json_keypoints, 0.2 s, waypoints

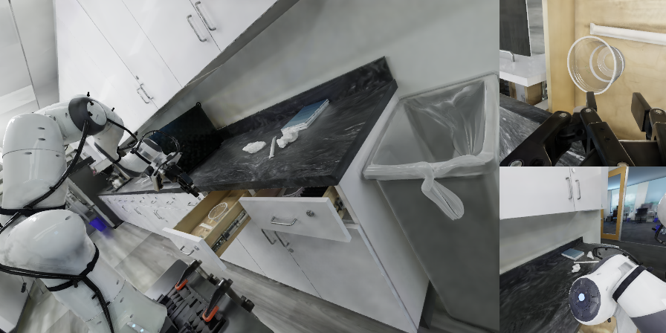R 441 344 24, 2 -54 -84, -4 84 -54, 41. Camera 122 -694 324, 50 81 -31, 62 -58 -53
{"arm": {"points": [438.3, 409.4, 124.9, 441.9, 318.6, 40.8, 439.7, 369.7, 7.7]}}

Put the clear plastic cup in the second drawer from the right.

{"done": true}
